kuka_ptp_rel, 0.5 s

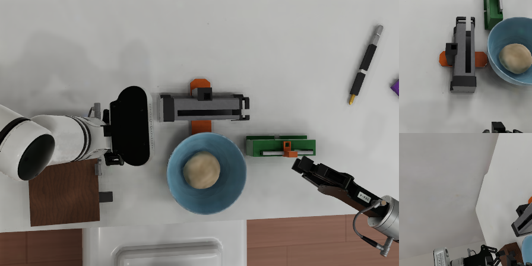R joints -19 101 72 73 -49 65 -29, 249 -112 209, 50 85 -18, -18 -10 -98, 23. L joints -41 -76 153 78 -99 -41 62, 293 161 94, 1 -39 -92, -100 -6 1, 0. Camera 303 205 854, 0 -22 -98, 1 -98 22

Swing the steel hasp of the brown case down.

R: GRIP(24.0)
L: PTP_REL {A1 -1.35, A2 9.60, A3 5.14, A4 17.69, A5 15.90, A6 -1.14, A7 -22.54}
